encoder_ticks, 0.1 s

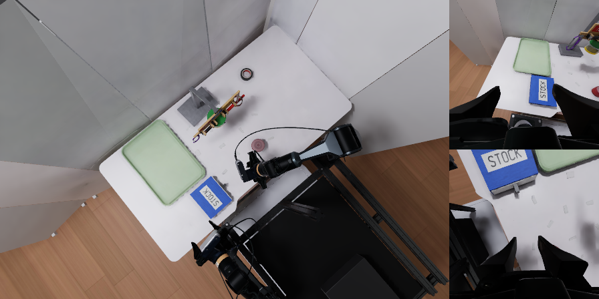R joints 68 97 -61 -12 44 6, 151 15 125, 17 21 -96, 94 -34 9, 40. L joints 2 1 -29 4 70 -10, 94 326 246, 79 8 -61, 17 -98 8, 100. Camera 179 144 1284, 10 -9 -99, -65 -76 0
2821,3155,1360,1915,2550,2116,40,2069,2056,1715,2097,2847,1929,100

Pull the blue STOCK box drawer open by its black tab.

2813,3269,1212,1947,2622,2019,40,2069,2056,1715,2097,2847,1929,100
